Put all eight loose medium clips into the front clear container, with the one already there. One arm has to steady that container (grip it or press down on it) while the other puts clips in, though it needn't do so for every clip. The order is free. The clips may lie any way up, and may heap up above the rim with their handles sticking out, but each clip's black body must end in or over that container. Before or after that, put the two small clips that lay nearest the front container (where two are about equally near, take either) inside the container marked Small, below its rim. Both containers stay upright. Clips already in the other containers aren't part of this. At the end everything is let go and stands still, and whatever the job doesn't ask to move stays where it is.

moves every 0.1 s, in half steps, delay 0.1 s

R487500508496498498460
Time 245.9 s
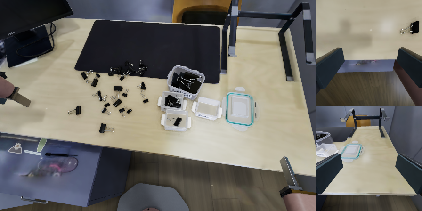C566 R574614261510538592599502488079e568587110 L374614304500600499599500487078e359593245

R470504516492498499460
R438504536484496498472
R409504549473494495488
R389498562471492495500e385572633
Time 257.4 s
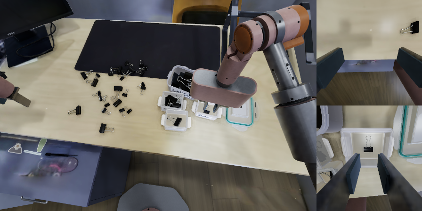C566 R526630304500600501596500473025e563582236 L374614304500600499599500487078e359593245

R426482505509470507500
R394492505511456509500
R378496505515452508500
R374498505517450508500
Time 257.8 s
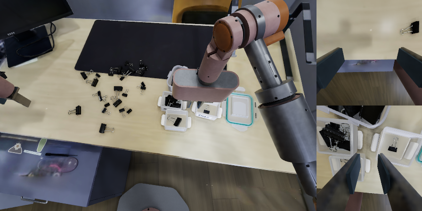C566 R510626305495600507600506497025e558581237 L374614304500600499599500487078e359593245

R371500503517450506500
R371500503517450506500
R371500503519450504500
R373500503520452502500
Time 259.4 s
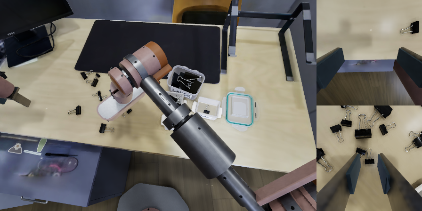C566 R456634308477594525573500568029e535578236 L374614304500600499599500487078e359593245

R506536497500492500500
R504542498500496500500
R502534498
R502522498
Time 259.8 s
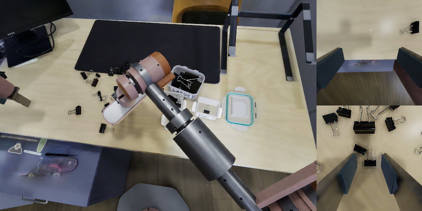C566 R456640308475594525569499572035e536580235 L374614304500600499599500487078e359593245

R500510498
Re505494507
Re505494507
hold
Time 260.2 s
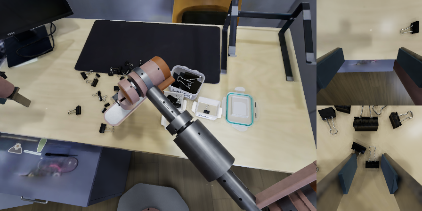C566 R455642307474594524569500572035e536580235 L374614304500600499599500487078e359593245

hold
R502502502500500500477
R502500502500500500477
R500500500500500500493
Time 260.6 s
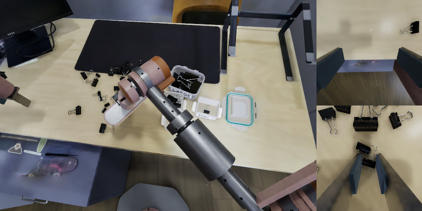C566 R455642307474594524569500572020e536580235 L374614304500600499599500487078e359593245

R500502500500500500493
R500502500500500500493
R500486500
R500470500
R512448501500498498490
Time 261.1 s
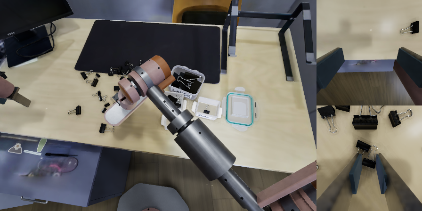C566 R456641307475594524569500572020e537579236 L374614304500600499599500487078e359593245

R520432502500496496490
R551442504497490492490
R579458503497484490490
R607476503494482487490
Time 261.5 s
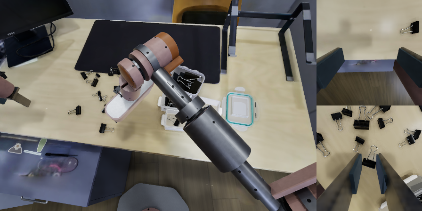C566 R464630307478595521564498577020e542576240 L374614304500600499599500487078e359593245

R623488503492478483490
R627490505492478483490
R629490504492478485490
R629490503490478485490e559496501
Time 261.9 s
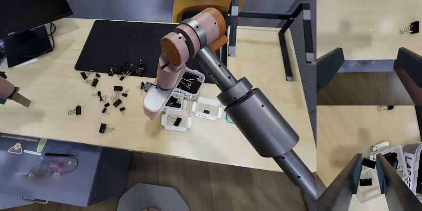C566 R489627307487598512550496587020e556574243 L374614304500600499599500487078e359593245

R629490503490480485490e552498498
R619492504490482487490
R613494502491480489490
R581506502493486493490
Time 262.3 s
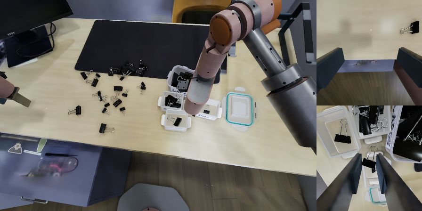C566 R515626307497600503533498594020e567573243 L374614304500600499599500487078e359593245

R551520502495494495490e509512489
R522526499e490520485
R502530500
R498518500
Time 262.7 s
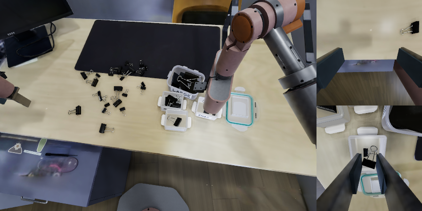C566 R526629307501600500529500596020e571574242 L374614304500600499599500487078e359593245

R498506500
hold
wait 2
R496510500
R494518499
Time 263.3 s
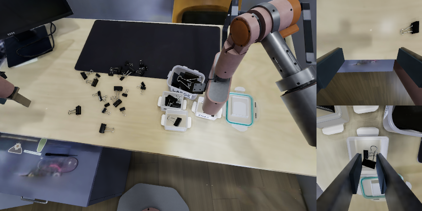C566 R525631307500600500529500596020e571575241 L374614304500600499599500487078e359593245

R496528498
R498532500
R500526498e484518488
R500518498e484516488
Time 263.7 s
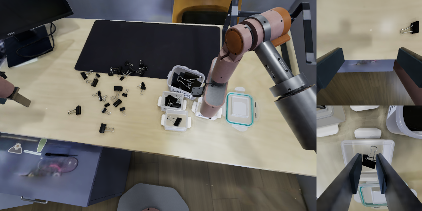C566 R525637307500600500529499596020e570576240 L374614304500600499599500487078e359593245

R496508498
hold
hold
hold
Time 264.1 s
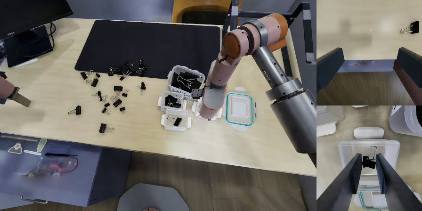C566 R525638307500600500529500596020e568578239 L374614304500600499599500487078e359593245

hold
R500500500500500500514
R500500500500500500505
hold
hold
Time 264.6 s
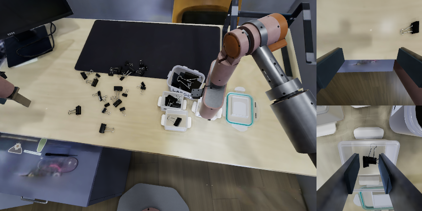C566 R525638307500600500529500596027e568578239 L374614304500600499599500487078e359593245

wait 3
R500490500
R500480500
R500460502
R500444502
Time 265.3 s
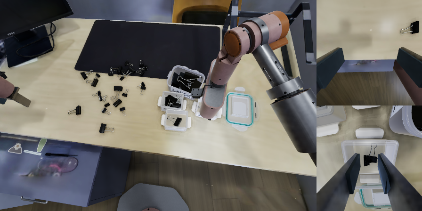C566 R525636307500600500528500596025e568578239 L374614304500600499599500487078e359593245

R498454502
R498470502e488500501
R500484500e488506497
R500496500
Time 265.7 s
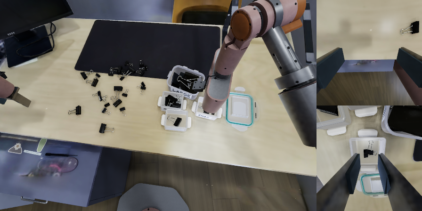C566 R525627307500600500529499596025e567576241 L374614304500600499599500487078e359593245

hold
hold
R496500497501498508540 L514502496500510500466
R493500493502498516540 L525504493500520500466
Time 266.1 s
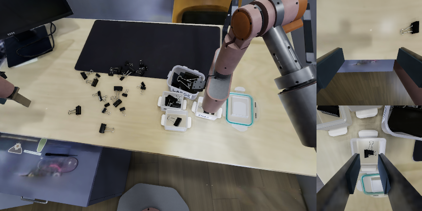C566 R524627307499600500528500596035e568577240 L374614304500600499599500486068e359593245

R486500486506496535533 L555508487500542500486
R479500480508494551513 L580510482500560500500
R479500474510494563500 L598512476500570500500
R476500471512492569500 L606514475500576500500
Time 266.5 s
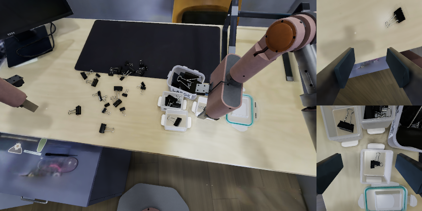C566 R520627304470595505523503597077e574584231 L387616301500600500588500452046e360593245

R478500468513494571500 L608514473500578500500
R476500469513496571500e501558405 L608514473500578500500
R479500472512496565500e486546421 L608514475500578500500
R481502474509498559500 L608514475500578500500
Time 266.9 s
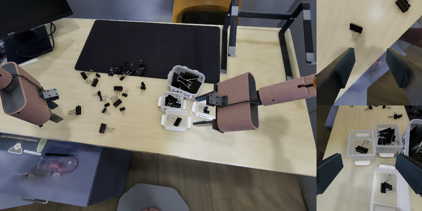C566 R514626298427567510514500599077e578596213 L409619295500600500546500411045e364592247

R486500484505500542500 L602516476500574500500
R493500489501502524500 L596520476500570500500
R496500497501500512500 L567530484500548500500e509482523
L541540491500526500500e497490512
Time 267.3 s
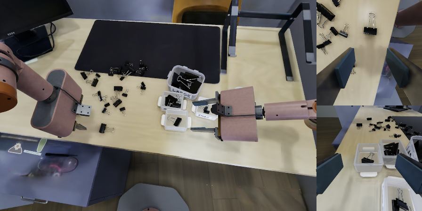C566 R512626295412545512513499599077e576600205 L430623291501600499494499400045e369588252

L516542496500512502500
L502538498
L498522498
L500506498
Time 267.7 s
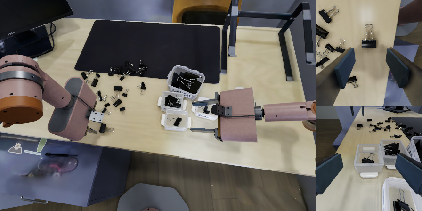C566 R512626295411544512513500599077e575600205 L434630290500600500486500401045e369588253

hold
hold
R486506502 L502516502
R472512503 L504530503
R466526504 L504546502
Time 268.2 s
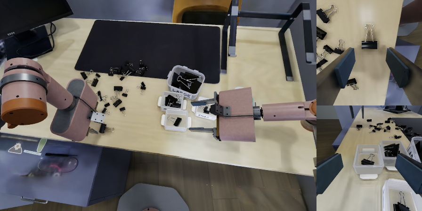C566 R510627295411544512513500599077e574600205 L434633290500600500486500401045e368588252

R466536506 L502556502
R480532502 L500544500
R494524499 L500526498
R500512500 L500512500
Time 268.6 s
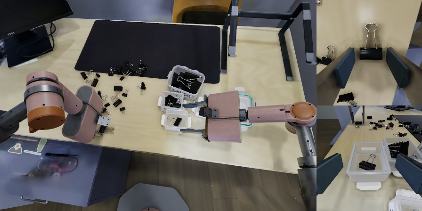C566 R505633296411544512513499599077e571601205 L435642291500600500486500401045e368590250

L500504500e505506491
Le505506491
hold
hold
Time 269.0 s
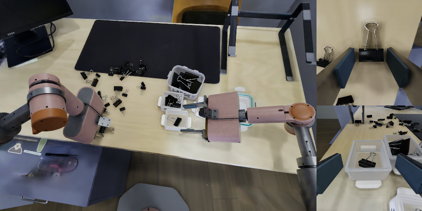C566 R505634296411544512513500599077e571601205 L435643291500600500486500401045e368591249

hold
R500500500500500500481 L500500500500502500481
R500500500500500500481 L500500500500502500481
R500500500500498500494 L500500500500500500494
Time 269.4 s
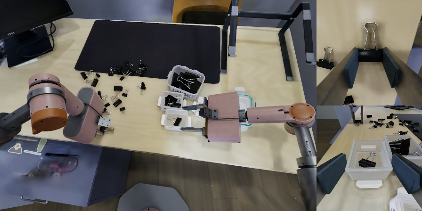C566 R505634296411544512513500599065e571601205 L435643291500600500485500401032e368591249

R500500500500500500495 L500500500500500500495
R500500500500500500495 L500500500500500500495
R500500502500500500505 L500500500500500500495
L500484500500500500505
L500468500
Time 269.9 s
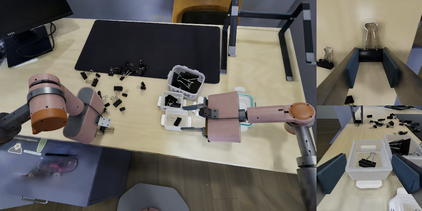C566 R505634296411544511513500599064e571601206 L434643291499600500485500401031e368591250

L512446501
R500504500 L525428503500500496500
R500504500 L563438508501500490500
L596456511501498488500
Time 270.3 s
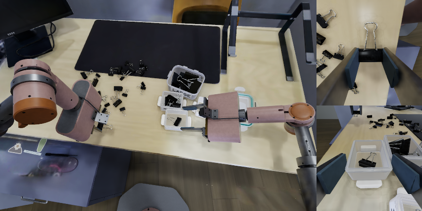C566 R505634296411543511513500599064e571601206 L438632291501600499486499401031e373588252

L620472512498498486500
L632482512498500484500e574460525
L636486512498500482500e570452528
L635484514498500484500
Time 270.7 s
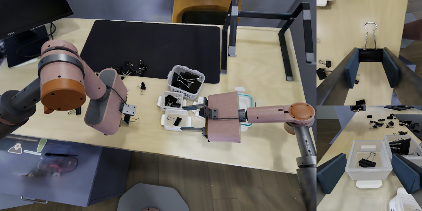C566 R505634296411543511513500599064e571601206 L463626293513599498487500401031e388581257

L628486513496498484500
L626486511496498484500
L592500509499500490500e526428545
L554514510502502496500
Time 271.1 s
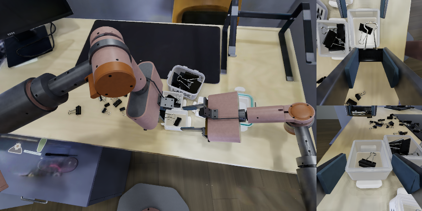C566 R505634296411543511513500599064e571601206 L491624296525597496488499401031e400570261

L523526505
L504532503
L498520500
L500506500
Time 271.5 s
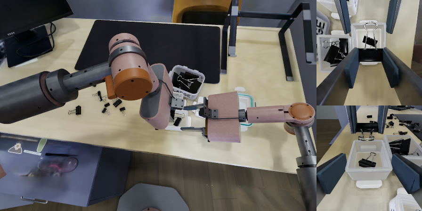C566 R505634296411543511513500599064e571601206 L495628297526597496488500401031e402564265

hold
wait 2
L500518500
L500534502
L498534500
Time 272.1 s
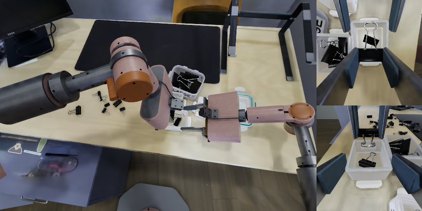C566 R505634296411543511513500599064e571601206 L495631297526597497488500401031e402564265

L498528500
L500516500
L500504500
hold
